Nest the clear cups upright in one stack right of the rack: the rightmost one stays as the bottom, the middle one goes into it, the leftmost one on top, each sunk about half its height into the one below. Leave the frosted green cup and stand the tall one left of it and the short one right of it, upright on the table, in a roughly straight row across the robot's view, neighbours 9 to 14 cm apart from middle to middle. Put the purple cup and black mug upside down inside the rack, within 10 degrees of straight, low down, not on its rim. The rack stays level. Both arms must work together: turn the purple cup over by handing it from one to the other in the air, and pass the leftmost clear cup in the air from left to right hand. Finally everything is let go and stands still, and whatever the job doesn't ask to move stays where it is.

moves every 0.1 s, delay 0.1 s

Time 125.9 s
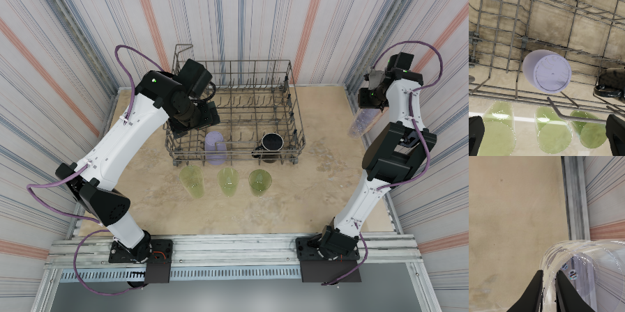C560 R619673403510587548599492493011 L472649359513593534594478526090

hold
hold
hold
hold
hold
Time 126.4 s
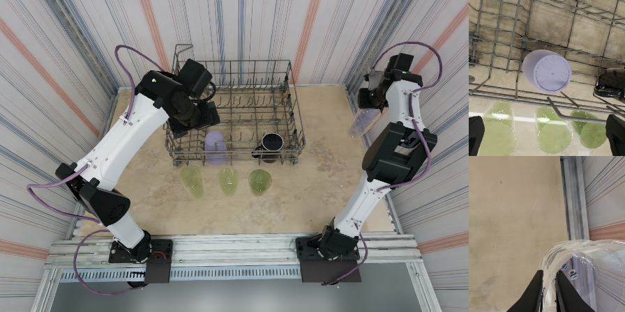C560 R619673403511587549599492493010 L472649359513593534594478526090

hold
hold
R499500500500499499522
R499500500500499499522
R499499500500499500517
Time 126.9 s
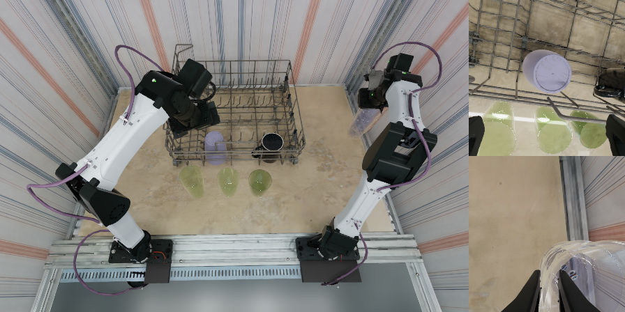C560 R619673404511586549599491493023 L472649359513593534594478526090

R499497499
R499496499
R499496499
R499492499
R499489498
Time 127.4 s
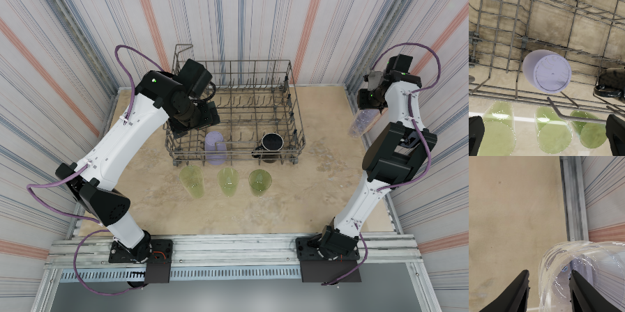C560 R619674404511586549599491493031 L472649359513593534594478526090

R499479496
R498471494
R497465489
R496464484
R494467477496501501500
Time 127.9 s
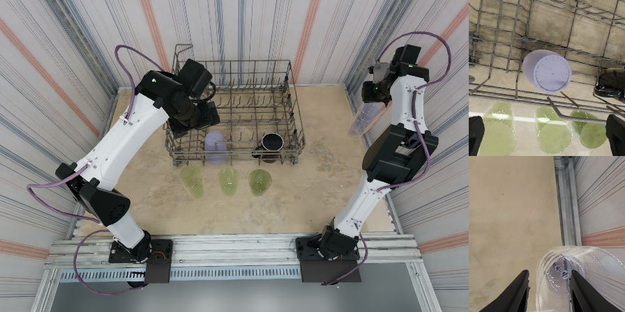C560 R619663404513584552599490493031 L472649359513593534594478526090

R492466472495501502500
R493471474496501502540
R494474476497500501540
R495483481497500501540
R496487485498500501521
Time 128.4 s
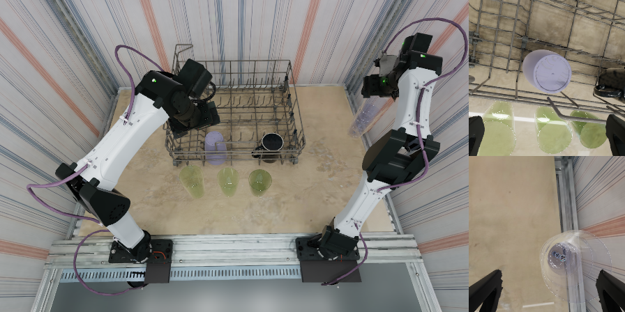C560 R617654400512586550599490494076 L472649359513593534594478526090

R497489489499500501510
R498490490
R498489492
R498489493
R499490494
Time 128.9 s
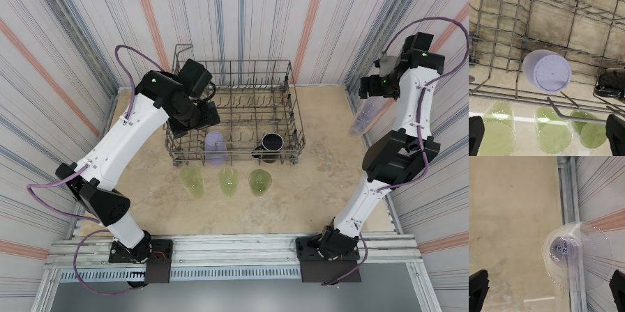C560 R617653398511587548599491494090 L472649359513593534594478526090

R499493495
R500495497
R500497499
hold
hold
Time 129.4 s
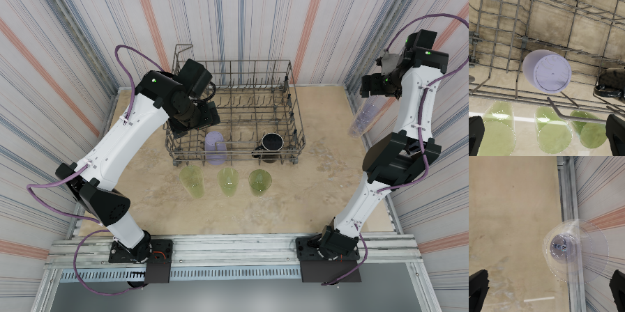C560 R616651396511586549599490494090 L472649359513593534594478526090

hold
hold
hold
hold
hold
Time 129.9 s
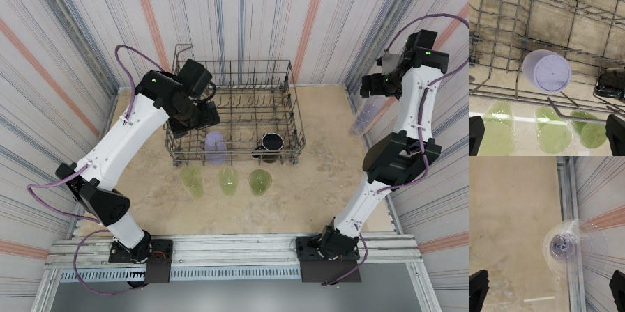C560 R616651396511586549599490494090 L472649359513593534594478526090

hold
hold
hold
hold
hold
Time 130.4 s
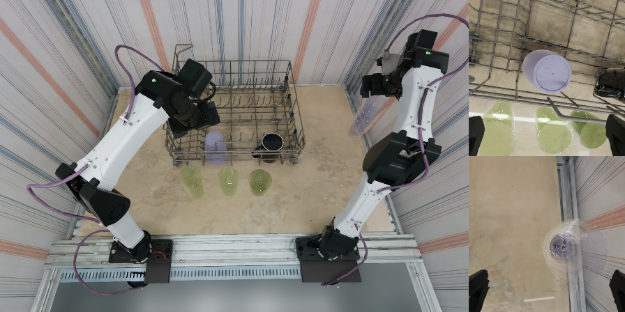C560 R616651396511586549599491494090 L472649359513593534594478526090

hold
hold
hold
hold
hold
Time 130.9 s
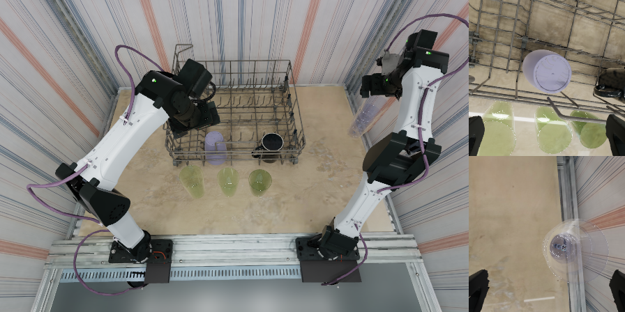C560 R616651396511586549599491494090 L472649359513593534594478526090

done
